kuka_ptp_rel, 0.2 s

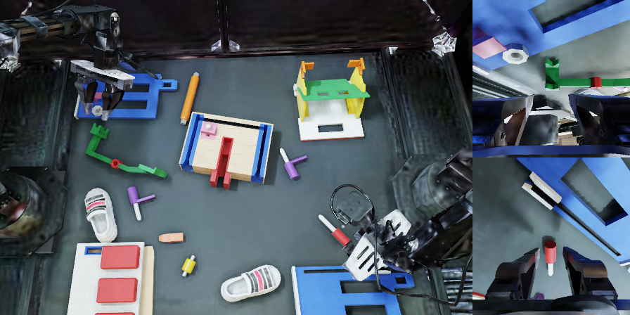R joints 42 -9 54 -28 47 112, -99 -258 45, 25 23 -94, -65 76 1, 31. L joints 61 27 10 -8 98 0, 221 309 68, -67 24 -70, -44 -89 12, 38. Camera -231 -17 837, 39 0 -92, -3 -100 -1

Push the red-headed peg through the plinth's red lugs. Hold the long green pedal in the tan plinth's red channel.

R: PTP_REL {A1 -1.51, A2 3.15, A3 0.75, A4 -2.28, A5 -3.94, A6 1.64}
R: GRIP(31.7)
L: PTP_REL {A1 -0.29, A2 -0.02, A3 2.67, A4 -0.32, A5 -2.18, A6 0.35}
L: GRIP(37.7)
